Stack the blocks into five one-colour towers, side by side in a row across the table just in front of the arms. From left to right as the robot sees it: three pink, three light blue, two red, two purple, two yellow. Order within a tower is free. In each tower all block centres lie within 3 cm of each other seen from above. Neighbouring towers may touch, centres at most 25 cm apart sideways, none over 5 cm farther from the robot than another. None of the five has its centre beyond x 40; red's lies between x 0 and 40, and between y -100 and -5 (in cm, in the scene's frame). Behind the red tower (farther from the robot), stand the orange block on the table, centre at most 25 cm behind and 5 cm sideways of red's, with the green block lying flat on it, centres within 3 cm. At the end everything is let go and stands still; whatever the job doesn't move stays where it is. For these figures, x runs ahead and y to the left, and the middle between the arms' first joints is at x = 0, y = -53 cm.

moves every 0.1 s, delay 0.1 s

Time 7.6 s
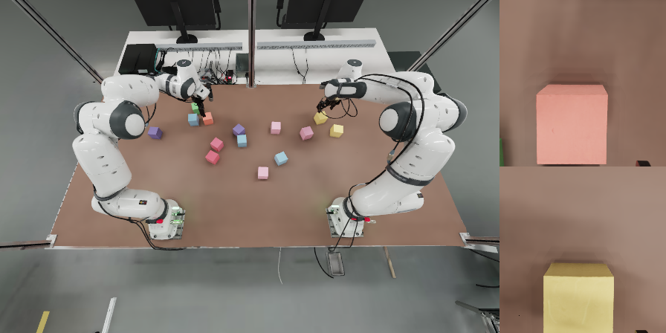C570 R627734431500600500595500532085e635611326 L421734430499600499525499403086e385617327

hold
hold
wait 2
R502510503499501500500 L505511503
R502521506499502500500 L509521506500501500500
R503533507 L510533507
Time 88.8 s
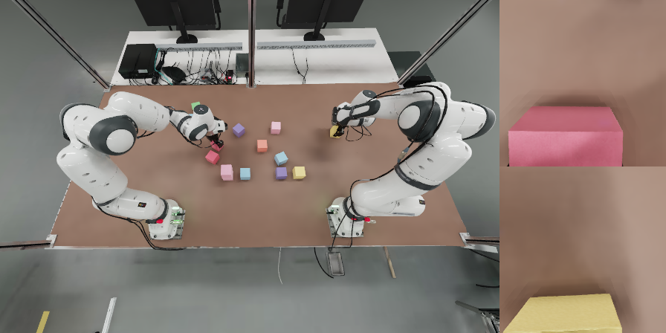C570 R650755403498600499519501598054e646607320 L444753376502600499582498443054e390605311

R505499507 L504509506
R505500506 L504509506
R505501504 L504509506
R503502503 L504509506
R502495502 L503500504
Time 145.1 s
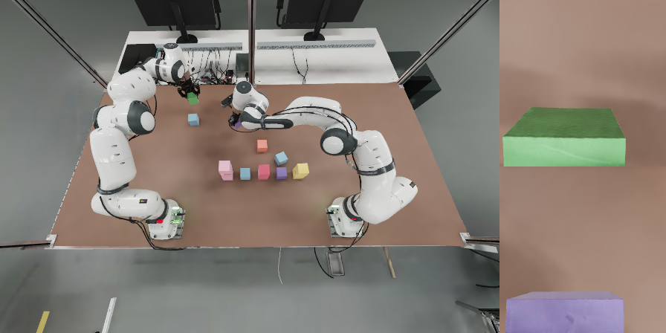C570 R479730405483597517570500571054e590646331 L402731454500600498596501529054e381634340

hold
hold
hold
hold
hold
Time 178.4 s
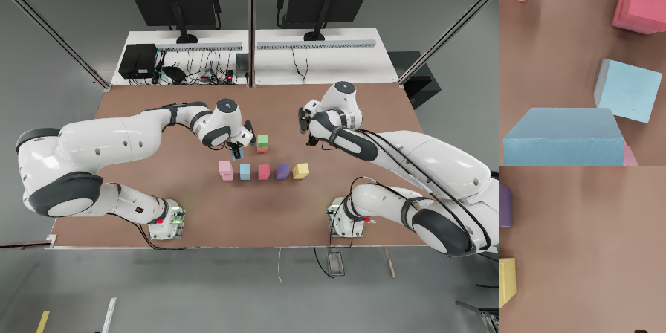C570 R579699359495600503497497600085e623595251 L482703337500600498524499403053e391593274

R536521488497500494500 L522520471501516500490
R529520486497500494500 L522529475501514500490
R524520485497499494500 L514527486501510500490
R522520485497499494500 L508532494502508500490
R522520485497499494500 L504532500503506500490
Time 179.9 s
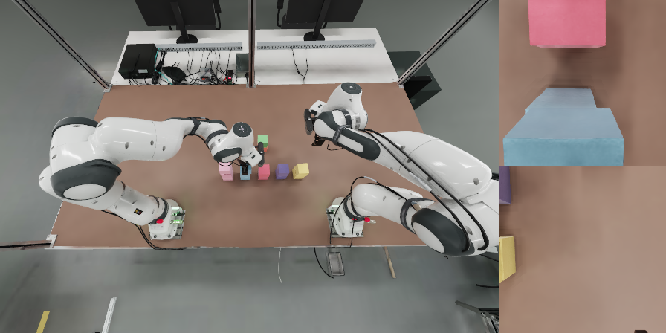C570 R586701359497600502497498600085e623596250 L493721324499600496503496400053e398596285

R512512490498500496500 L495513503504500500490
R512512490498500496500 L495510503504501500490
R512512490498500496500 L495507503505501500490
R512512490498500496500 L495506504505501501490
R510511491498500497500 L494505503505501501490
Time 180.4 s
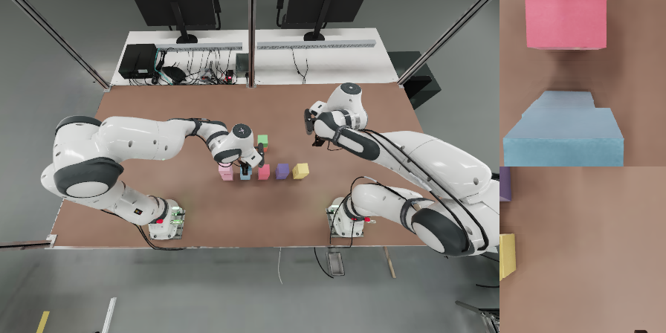C570 R587702359498600502496498600085e623596250 L494723324500600496503496400053e398596286

R506507493 L495505503504500501490
R502503496 L495505503504500500490
R500500498 L494505503504500500490
L494505503504501500490
L494505503504501500490
L494505503504501500490
L494505503504501500490
L494505503504501501490
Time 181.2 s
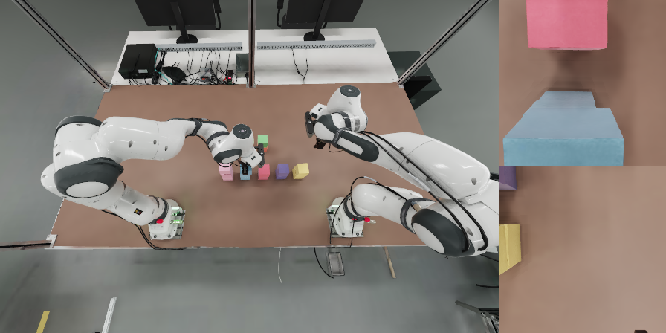C570 R589704357500600500496500600085e623596250 L494723324500600496503496400053e398596286

L494504502504500501490
L496502502
L497501502
L498500502
L497500502
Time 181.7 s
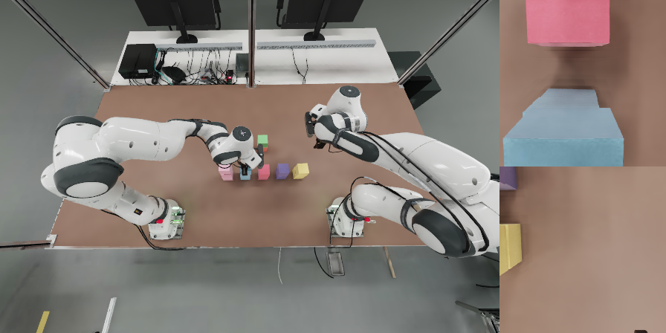C570 R589704357500600500496500600085e623596249 L493724324499600498502498400053e398596286

L497500502
L497500502
L497500502
L497500502
L498500502
L498499501
L498499501
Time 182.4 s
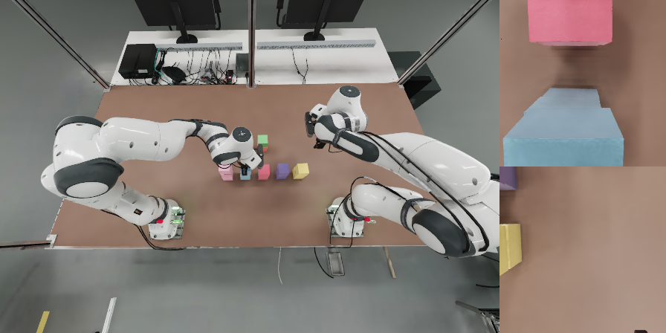C570 R589704357500600500496500600085e623596249 L493725324499600499502499400053e398596286

L498498501
L498498501
L498498501500500500534
L498498501500500500534
L498498501500500500534
L499498500500500500527
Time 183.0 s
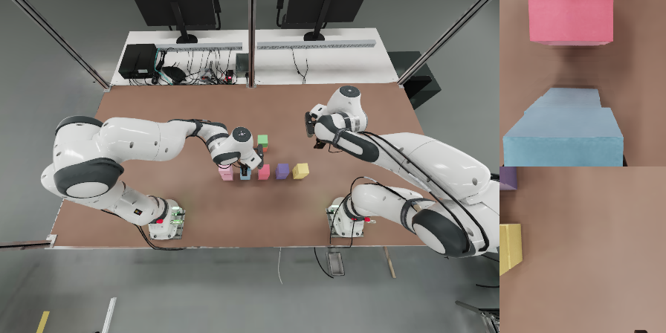C570 R589704357500600500496500600085e623596249 L493725325499600499503499400065e398596286

L499498500500500500515
L499498500
L499498500
L499498500
L499498500
L499498500
L499498500
L499498500
L499498500
L499490499
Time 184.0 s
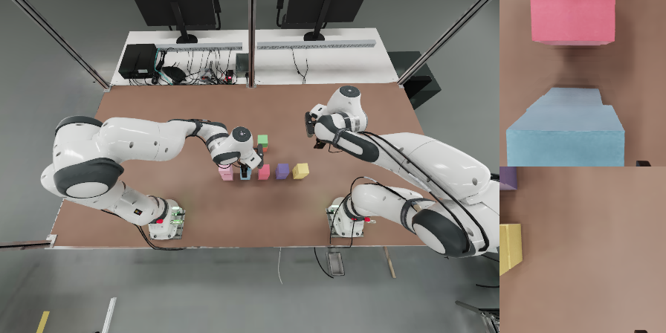C570 R589704357500600500496500600085e623596249 L493725325499600500503500400086e398596285

L499482499
L498469499
L497458498
L490453501
L483453504
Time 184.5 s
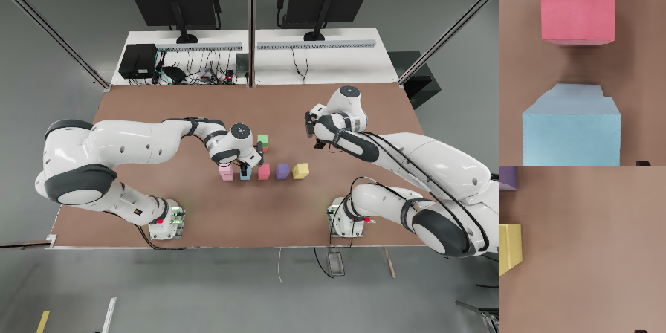C570 R589704357500600500496500600085e623596249 L492717325499600500503501400086e396595280

L472462510
L464471514
L457481516
L453488516
L451493515
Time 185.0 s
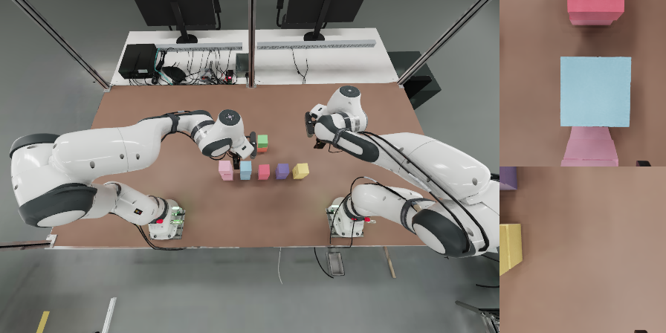C570 R589704357500600500496500600085e623596249 L482703330499600501503501400086e388592269

L451494515
L451496514
L453497513
L465499508
L470501506
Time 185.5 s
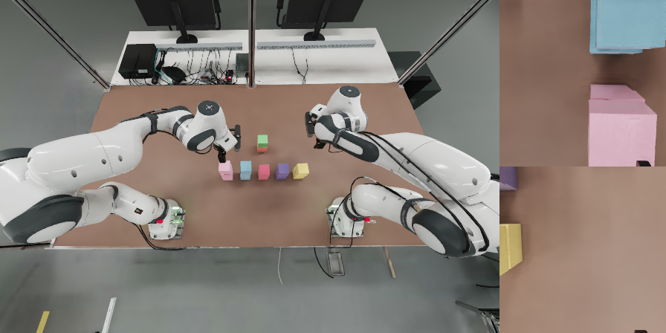C570 R589704357500600500496500600085e623596249 L465701337499600501503501400086e382592260

L475502505
L476502505
L478502505
L484502503
L487502502
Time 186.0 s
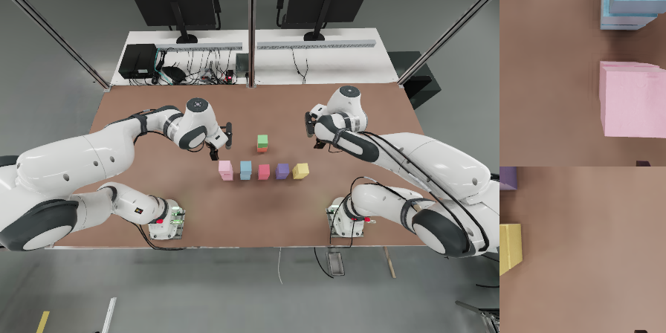C570 R589704357500600500496500600085e623596249 L456701340499600501503501400086e380592257

L489502501
L489501502
L489501502
L488501502
L488502502
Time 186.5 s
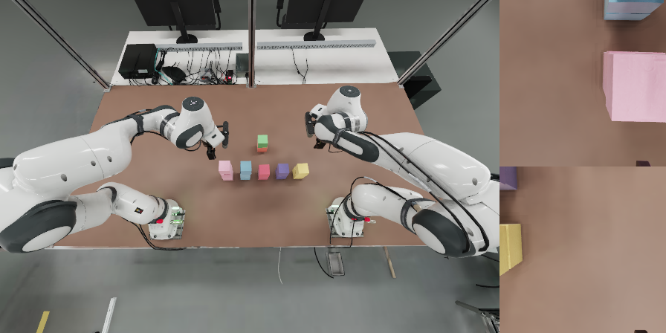C570 R589704357500600500496500600085e623596249 L453701341499600501503501400086e379592256

L490502501
L493501500
L496501499
L497501499
L498501499
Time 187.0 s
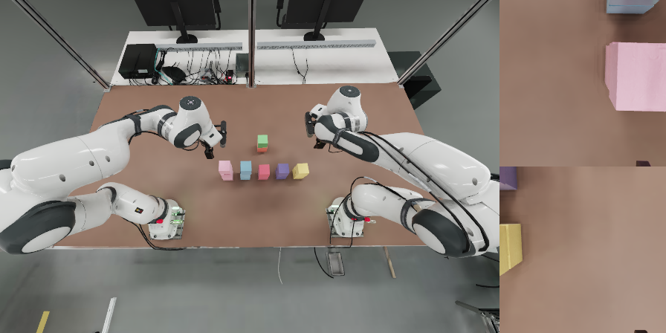C570 R589704357500600500496500600085e623596249 L451702341499600501503501400086e378592255

L498501499
L498501499
L498501499
L498501499
L498501499
L498501499
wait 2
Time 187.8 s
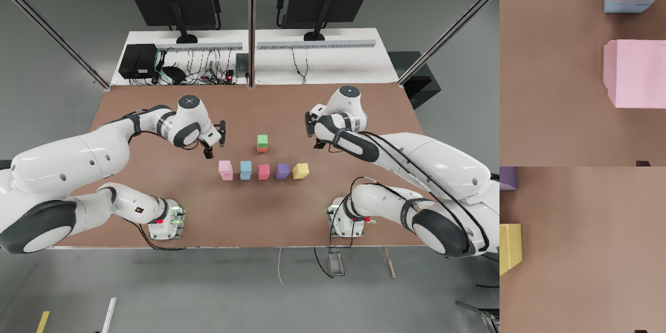C570 R589704357500600500496500600085e623596249 L450702342499600499503499400086e379592255

hold
hold
hold
hold
hold
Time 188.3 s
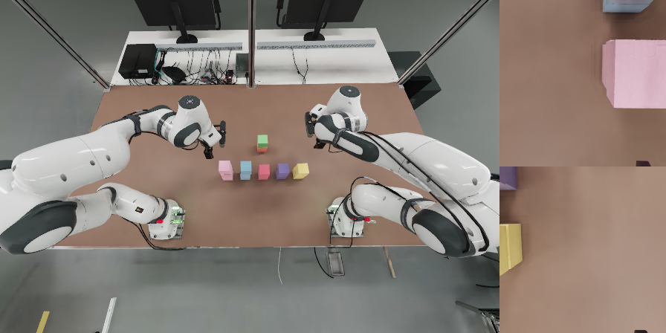C570 R589704357500600500496500600085e623596249 L450702341499600499502499400086e379592255

hold
hold
hold
hold
hold
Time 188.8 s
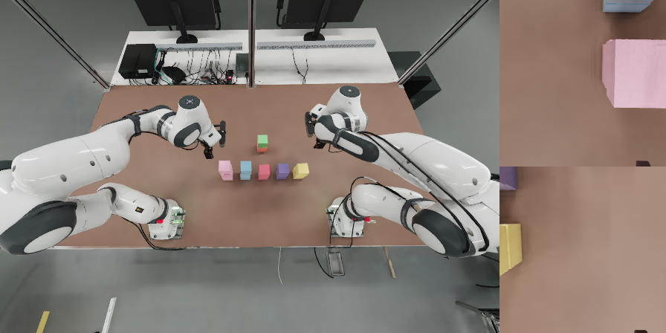C570 R589704357500600500496500600085e623596249 L450702341499600499502499400086e379592255

hold
hold
hold
hold
hold
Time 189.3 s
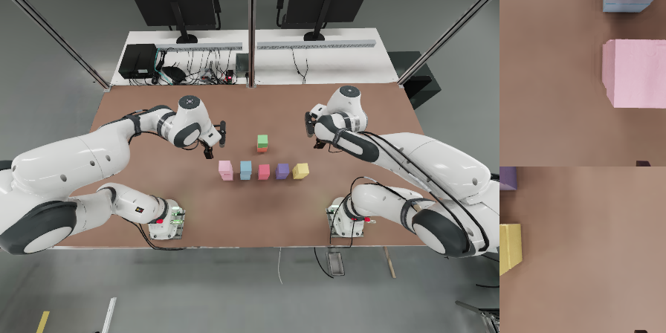C570 R589704357500600500496500600085e623596249 L450702341499600499502499400086e379592255

hold
hold
hold
hold
hold
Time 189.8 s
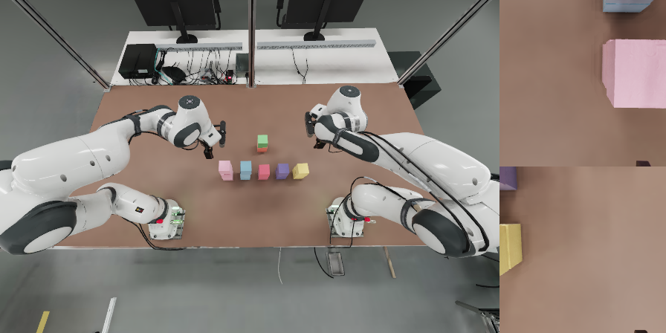C570 R589704357500600500496500600085e623596249 L450702341499600499502499400086e379592255

done
